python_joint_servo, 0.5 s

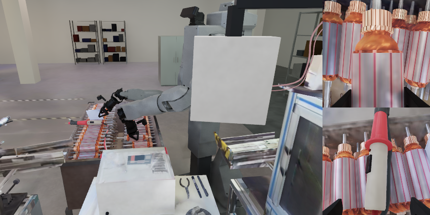R joints -10 -5 2 91 -29 -50 -33, 687 -284 164, 69 -22 -69, -32 -95 -2, 67. L joints 60 24 -94 -75 -19 -46 66, 493 -20 76, -36 -15 -92, 9 98 -19, 48. Camera 765 1237 747, -32 -88 -34, -94 34 0
right.servo_j([-0.176, -0.094, 0.027, 1.580, -0.502, -0.870, -0.568])
right.gripper.move(0.067)
left.servo_j([1.045, 0.415, -1.643, -1.305, -0.326, -0.801, 1.150])
left.gripper.move(0.048)

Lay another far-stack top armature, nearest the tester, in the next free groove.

right.gripper.move(0.068)
left.servo_j([0.932, 0.366, -1.633, -1.204, -0.499, -0.936, 1.053])
left.gripper.move(0.002)
